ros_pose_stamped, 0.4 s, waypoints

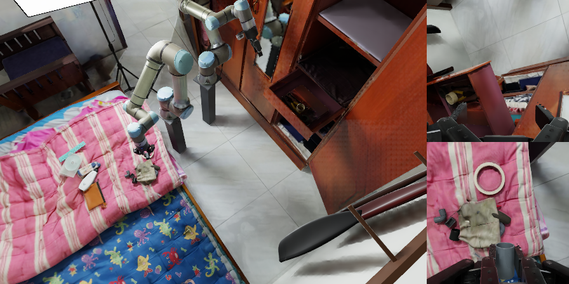R 165 -562 270, 5 -3 -100, 58 81 1, 26. L 366 286 639, 58 -4 -82, -67 55 -50, 88. Camera 976 -817 1888, -30 33 -89, 75 66 -1
right_pose: {position: {x: 0.1646, y: -0.5619, z: 0.2704}, orientation: {x: 0.305, y: 0.952, z: -0.005, w: 0.030}}
right_gripper: {position: 0.0255}
left_pose: {position: {x: 0.3664, y: 0.2855, z: 0.6391}, orientation: {x: -0.448, y: 0.841, z: -0.161, w: 0.257}}
left_gripper: {position: 0.0876}

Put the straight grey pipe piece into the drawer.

right_pose: {position: {x: 0.2702, y: -0.4641, z: 0.3447}, orientation: {x: 0.173, y: 0.983, z: -0.002, w: 0.053}}
right_gripper: {position: 0.0000}
left_pose: {position: {x: 0.3664, y: 0.2855, z: 0.6392}, orientation: {x: -0.448, y: 0.841, z: -0.161, w: 0.257}}
left_gripper: {position: 0.0874}
